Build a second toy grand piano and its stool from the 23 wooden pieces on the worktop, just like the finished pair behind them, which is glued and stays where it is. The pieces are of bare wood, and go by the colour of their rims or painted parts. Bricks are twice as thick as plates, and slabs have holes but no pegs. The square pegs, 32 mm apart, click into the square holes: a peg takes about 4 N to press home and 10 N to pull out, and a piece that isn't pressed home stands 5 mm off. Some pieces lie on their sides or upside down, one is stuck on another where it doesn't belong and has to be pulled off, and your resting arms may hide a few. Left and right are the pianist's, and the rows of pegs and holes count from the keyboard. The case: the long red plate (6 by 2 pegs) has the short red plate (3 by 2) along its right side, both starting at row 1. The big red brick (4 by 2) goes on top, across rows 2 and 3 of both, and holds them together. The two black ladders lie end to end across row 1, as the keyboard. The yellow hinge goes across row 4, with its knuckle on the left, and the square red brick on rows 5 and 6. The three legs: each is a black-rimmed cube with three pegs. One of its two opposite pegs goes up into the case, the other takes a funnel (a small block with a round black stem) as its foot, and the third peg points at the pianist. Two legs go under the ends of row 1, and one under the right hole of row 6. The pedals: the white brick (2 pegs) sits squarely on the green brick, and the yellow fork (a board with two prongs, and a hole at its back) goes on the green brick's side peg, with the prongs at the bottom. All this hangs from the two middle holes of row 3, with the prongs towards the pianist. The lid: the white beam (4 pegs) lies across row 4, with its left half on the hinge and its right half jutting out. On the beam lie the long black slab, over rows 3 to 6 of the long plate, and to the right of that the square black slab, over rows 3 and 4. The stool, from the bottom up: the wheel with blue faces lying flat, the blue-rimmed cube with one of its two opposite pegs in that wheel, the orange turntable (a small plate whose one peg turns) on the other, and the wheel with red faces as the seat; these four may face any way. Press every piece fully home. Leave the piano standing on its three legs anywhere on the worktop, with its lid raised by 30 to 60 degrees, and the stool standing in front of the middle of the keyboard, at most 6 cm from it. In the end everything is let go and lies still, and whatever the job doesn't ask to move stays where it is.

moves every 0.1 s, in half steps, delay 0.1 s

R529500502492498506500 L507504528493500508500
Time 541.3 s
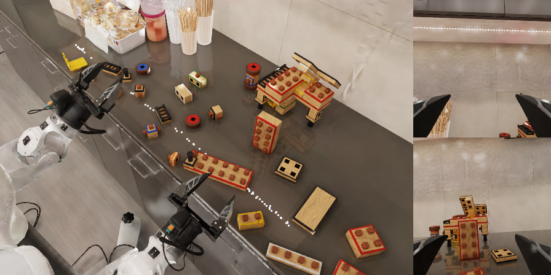C551 R509670350567479571574509433076e404680254 L439639417566453559566499425077e333679331

R561498502483496511500 L514508556486500514500
R575484499482496509500 L513502566488500515500
R549486498488498504500 L510500544492500510500
R549486498486496504500 L507504545490498511500
R562494499479494512500 L512512562483500517500
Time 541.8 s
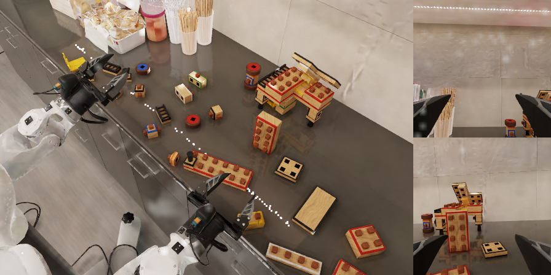C551 R522671351566495575575506435076e416684255 L443641430571468563566498425077e336682339

R570486495480496510500 L510506563486500516500
R567486496480496510500 L509510565485498518500
R568492494476494513500 L508514567482500521500
R555488494482496509500 L505506553488500517500
R551486493480496510500 L502510554485498518500
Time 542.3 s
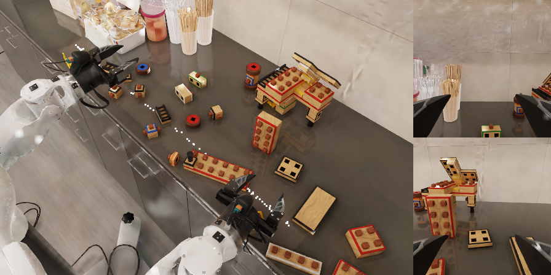C551 R538670350561519577578503438076e438686256 L445645446574492567567498425077e343685354

R553494493471492517500 L505522563479498524500
R540484495482496509500 L500506542488498515500
R527484497482498509500 L496508535486500516500
R522496497473494518500 L497520544477500524500
R520476498471492517500 L493512549478498526500
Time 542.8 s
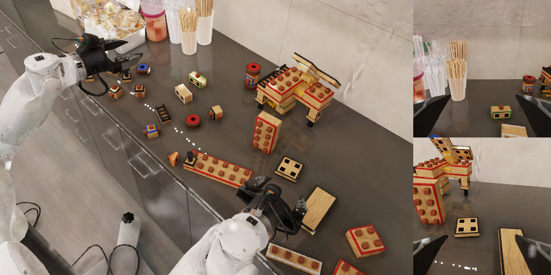C551 R547669349553542574581501441076e460678255 L446650458573517566567498426077e349683370

R511488493464492517500e647320395 L492516540476498526500e462436614
R492490493456490523500e635286416 L491514526476500526500
R486484485453492524500e618270448 L484522522473500535500e405362638
R476478477452496523500e591270477 L478522514472498539500e426352625
R473472469452498523500e561274500 L469522510469498540500e448350605
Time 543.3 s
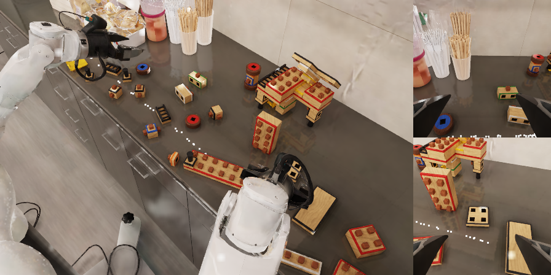C551 R544663353537566566587500451076e488644241 L445653464568544559567497426077e342667394

R459464466451498525500e538270518 L464518500469498540500e466360584
R451454459448500526500e517244531 L461510495472496539500e484376562
R469456444454506522500e500268523 L474506495483498524500e490420535
R470442430450510523500e473234535 L480502491488498517500
R471428420446512521500e442208552 L480502478482500521500
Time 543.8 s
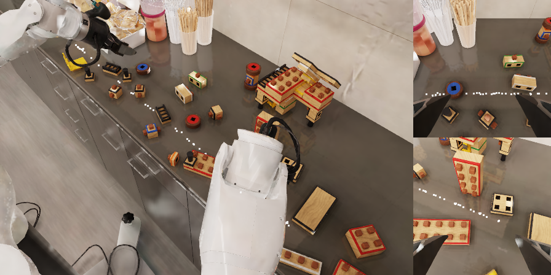C551 R530660359521581555592502461076e497614247 L439655462551572547569498427077e336640411

R484422414449516518500e421216555 L483494483485500518500
R519424405459522507500e413260535 L478494479484498520500
R550428407473528499500e414316516 L476492471482500521500
R555442428485526495500e430378505 L480490478486500516500e509454512
R536470464496512494500e461444503 L482494485489498513500
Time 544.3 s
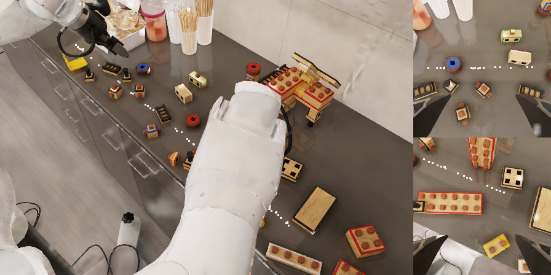C551 R524652352513593534591502459076e490579256 L434653455538586534569499427077e339628415

R508498490 L486494485492498512500
R503500497 L488496487494500511500
Re483474513 L487500489493500508500
Re478466520 L488498492494498506500
R504500495 L490496492495498507500
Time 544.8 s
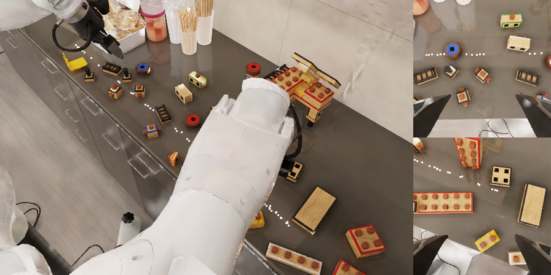C551 R526650349515593533590501457076e484571257 L431651451530591528569499428077e339617416

L490496492495500509500
Re478472520 L492498493495500507500
Re477470522 L495502496
R503498497
hold
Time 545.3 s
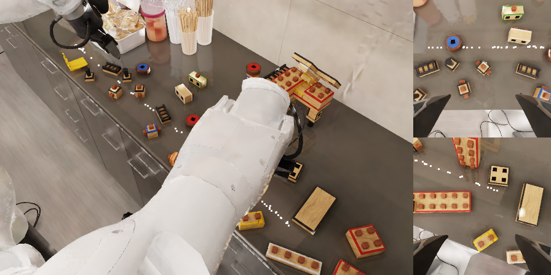C551 R527651349516593532590500456076e482567260 L430650450526593525569500428077e339611416

hold
hold
hold
hold
hold
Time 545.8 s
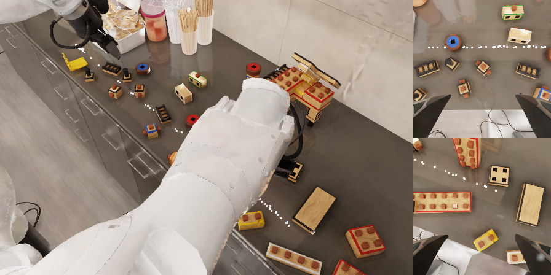C551 R527651349516593532590500456076e481567260 L430650450526593525569500428077e339611416

hold
hold
R492514512496484499500 L514510484498510499467
R485528524491468497500 L526520467495520496467
R480534527490466499500e508498549 L537528456495526496481
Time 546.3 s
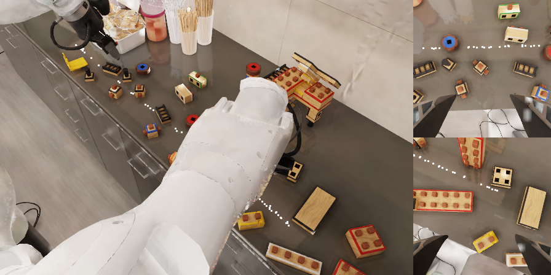C551 R526651350515593532592499461076e482567261 L431651449527593524567500426064e339611416

R482532528492468499500e498490554 L538532452495528496500
R493524514492478499500 L525526464496524499500e497400480
R493526513492478499500 L521532463496526501500e503424484
R488526521494472498500 L528538457496530499500e509460493
R487522519496478501500e496494541 L521532465498522499500
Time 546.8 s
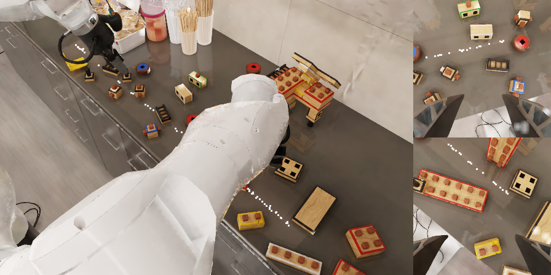C551 R522659356507596528599495490076e483567272 L441658436537592512547493412045e340598413

R487522519494476500500e495494545 L526526462499520496500
R491528518492472497500 L536530453498526493500
R490526516496478501500 L529524459498522495500
R487524519496476501500 L531522460498522493500
R487526525496470501500 L540526453500526489500
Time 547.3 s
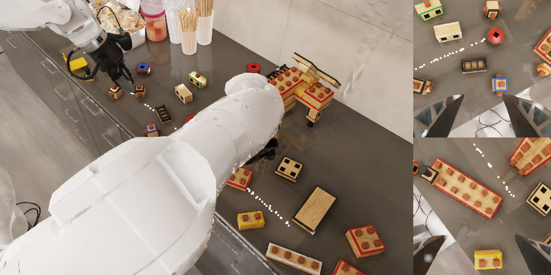C551 R518665361501597524599495514076e484568282 L449665426543590503528490404045e342599415

R489522519496476501500 L529524459500520494500e516490502
R490524518498476499500 L531522460501520492500e518484502
R486526523497470501500 L535530455501526490500
R488524517497476501500 L525530460500522494500
R491522520498476499500 L528526461501520492500
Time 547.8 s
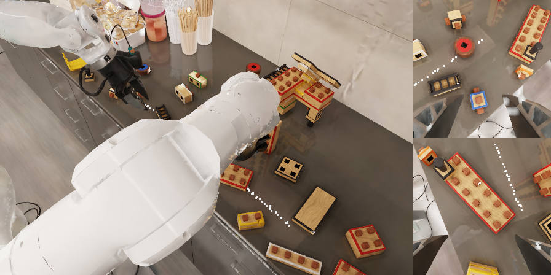C551 R515671366495598521592497538076e485571290 L458671415550586493506489401045e347600416

R486528523497470501500 L537526454502524488500
R486524521497476501500 L527524459501520492500
R489524519499478502500 L529524459501520490500
R485526524499470502500e512532526 L537528454503524486500e534504506
R488524517497476501500 L527526461501520492500
